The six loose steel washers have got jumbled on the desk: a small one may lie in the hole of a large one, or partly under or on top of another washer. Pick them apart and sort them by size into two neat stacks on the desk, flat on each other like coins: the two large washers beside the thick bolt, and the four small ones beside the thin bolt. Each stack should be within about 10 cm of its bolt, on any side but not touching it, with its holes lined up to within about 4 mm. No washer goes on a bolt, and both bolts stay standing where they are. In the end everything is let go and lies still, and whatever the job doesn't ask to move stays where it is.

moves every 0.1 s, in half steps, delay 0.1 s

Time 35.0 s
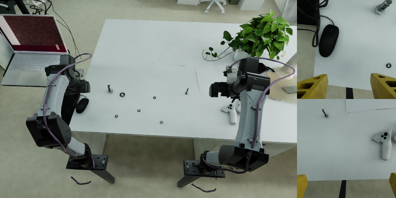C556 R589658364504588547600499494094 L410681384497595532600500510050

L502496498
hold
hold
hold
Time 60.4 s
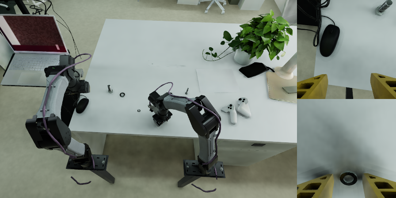C556 R521733362501600499579500561033 L410681384496594533599500511050

R502508500498500500480
R500508500498500500480
R502508498498500498489
R502506496500500498495
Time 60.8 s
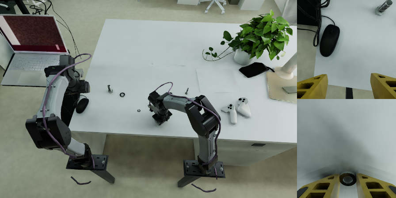C556 R521733362500600499579500561019 L410681384496594533599500511050

R502508498500500500495
R504508498500500500495
R500490502504500504505
R495472507509500507500
R491454511513500509500
R489438515515500513500
R490438517515500513500
R489442515515500511500
R491452511513500509500
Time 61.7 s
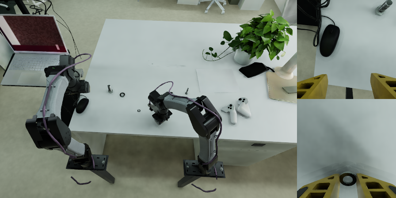C556 R520731363499600501579500561018 L410681384496594533599500511050

R493458509511500509500
R493458511511500509500
R493458511511500509500
R495462509509500507500
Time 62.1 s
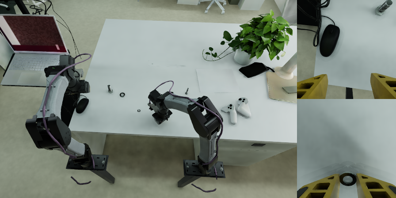C556 R520729363498600503579500561018 L410681384496594533599500511050

R496476504504500504500
R498492500
R500500500
hold
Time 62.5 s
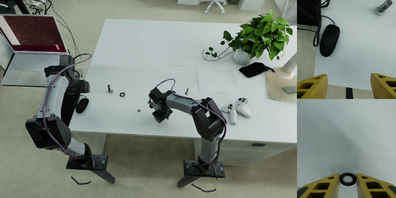C556 R519726364495600506579500561018 L410681384496594533599500511050

hold
hold
hold
hold
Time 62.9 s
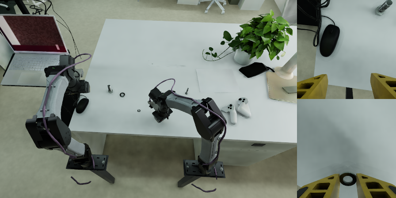C556 R519725364495600506579500561018 L410681384496594533599500511050

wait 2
R500502504
R504500522498506500500
R509500545498510498500
R519502570496518496500
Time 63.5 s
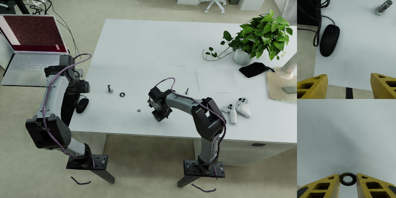C556 R518724366495600507580500560018 L410681384496594533599500511050

R533506589494522497500
R546508598491526495500
R561510602489528493500
R571514601487528493500
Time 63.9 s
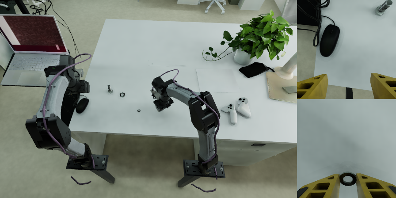C556 R522723383496600507587500549018 L410681384496594533599500511050

R584518596485530493500
R593524583485528493500
R595526569483526494500
R592528553483524496500
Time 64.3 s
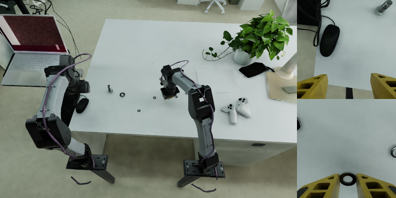C556 R535724403498600506594500533018 L410681384496594533599500511050

R580530538483520496500
R567528521485514495500
R543526506486508497500
R521520492490502497500
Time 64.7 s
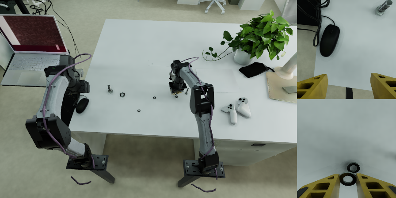C556 R547726413499600503598500521018 L410681384496594533599500511050

R509516489492500499500
R505516487492498499500
R503516490494498499500
R503516490494498499500
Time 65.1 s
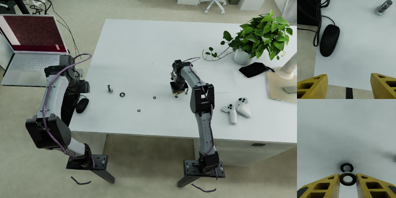C556 R549726413500600501598500520018 L410681384496594533599500511050

R501516492494498499500
R501516492494498499500
R501516492
R502510496
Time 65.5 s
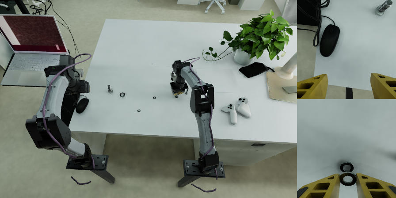C556 R549727412500600499598500520018 L410681384496594533599500511050

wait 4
R500506500
R498512500
R498518498498500500500
R498524498
R500526496496500498500
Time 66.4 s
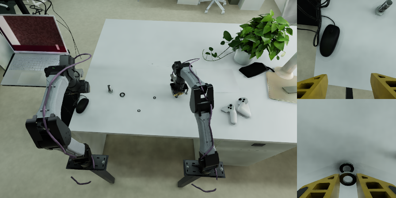C556 R549729411500600498598500521018 L410681384496594533599500511050

R498520498
R500512498
R500506502
R500502504
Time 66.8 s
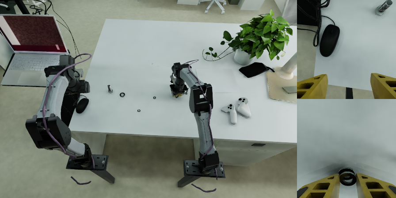C556 R549732411501600496598500521018 L410681384496594533599500511050

R498502502
hold
hold
hold
hold
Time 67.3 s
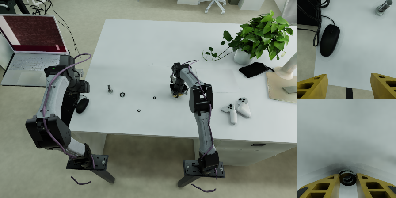C556 R549732411501600496598500521018 L410681384496594533599500511050

hold
hold
R500496500
R500496500
R498498500
R496500498
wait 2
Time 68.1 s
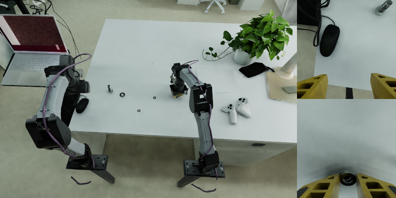C556 R549732411501600496598500521018 L410681384496594533599500511050

R498498500498500500514
R498498498498500500506
R496498500
R496498502
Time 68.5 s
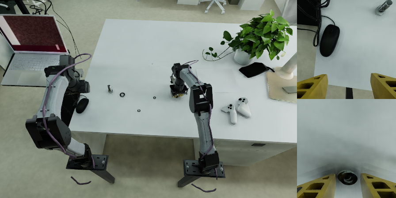C556 R549733411501600496598500521026 L410681384496594533599500511050

R496498502
hold
R500506500
R500492498
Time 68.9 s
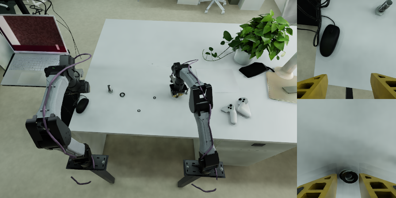C556 R549732411501600496598500521025 L410681384496594533599500511050

R500476498
R503440486500500502509
R507412471502500502509
R510386459502500502505
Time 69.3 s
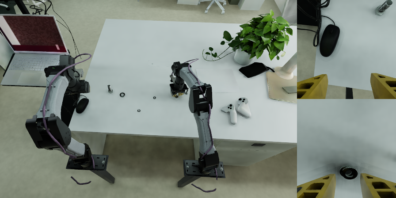C556 R549730410501600494598500521030 L410681384496594533599500511050

R509356455
R507378469506500501500
R506420477
R503458488
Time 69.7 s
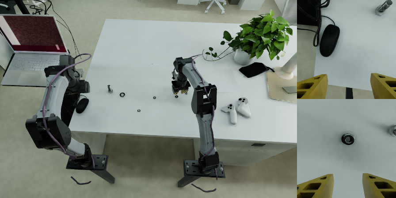C556 R550716406501600495598500521033 L410681384496594533599500511050

R503476490
R501476494
R500476496
R500476498506500501500
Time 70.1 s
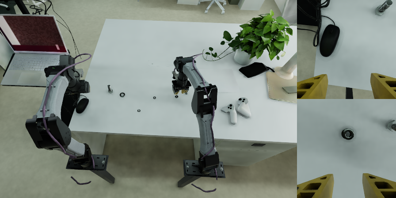C556 R550714404502600493598500521033 L410681384496594533599500511050

R500476500506500501500
R500482500
R500492500
hold
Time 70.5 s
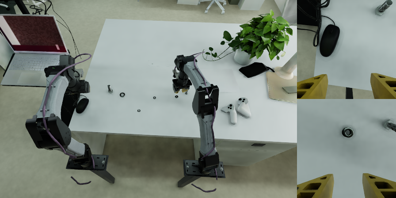C556 R550711404501600496598500521033 L410681384496594533599500511050

R500508500
R500506502
R500504504
R500504502
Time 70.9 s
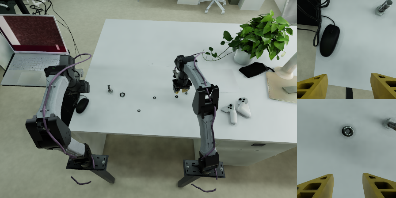C556 R551711404501600496598500521033 L410681384496594533599500511050

R500504502
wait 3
R482508500500496502500
R434520499504484502500
R364536492508468503500
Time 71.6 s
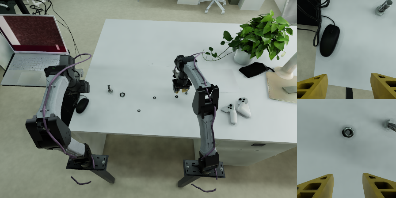C556 R550711404501600496598500522033 L410681384496594533599500511050

R294552475513450505500
R248566453515440507500
R242578430515438509500
R266586417513442509500
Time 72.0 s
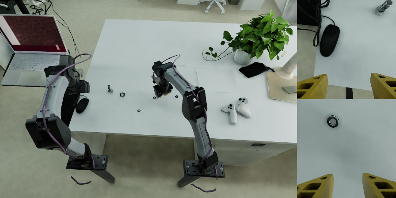C556 R516716397499600503587500549033 L410681384496594533599500511050

R315584420511454509500
R378566448509470507500
R444544486505488506500
R485532512
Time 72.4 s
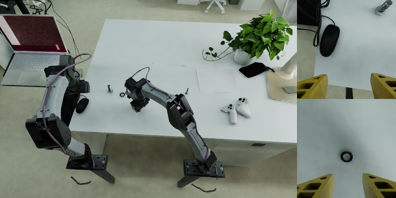C556 R486724382493599508571500571033 L410681384496594533599500511050

R502528518
R505530512
R503530506
R500530504
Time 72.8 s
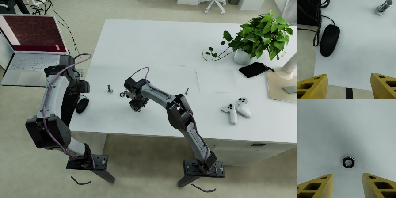C556 R485724383491599510571500571033 L410681384496594533599500511050

R502526504
R502516504
R500502504
R496494502
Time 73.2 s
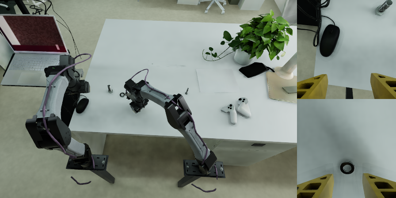C556 R486728384493599508571500570033 L410681384496594533599500511050

R496494500
R496494500
R496494500
R496494500
R498496500
R498496500
hold
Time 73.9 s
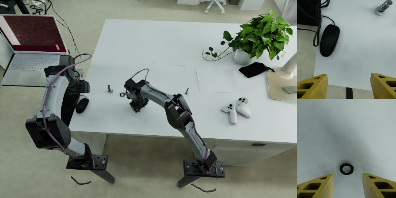C556 R485728384492599508571500570033 L410681384496594533599500511050

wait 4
R500510496
R500520496498500496500
R501526494
R502532496495500494500
R504534496495500494500
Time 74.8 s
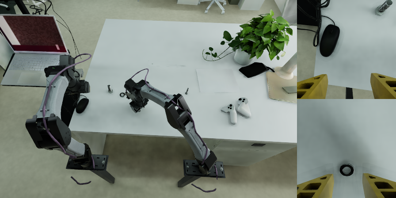C556 R485729384492599508571500570033 L410681384496594533599500511050

R502534496
R502530496
R500526496
R500524496
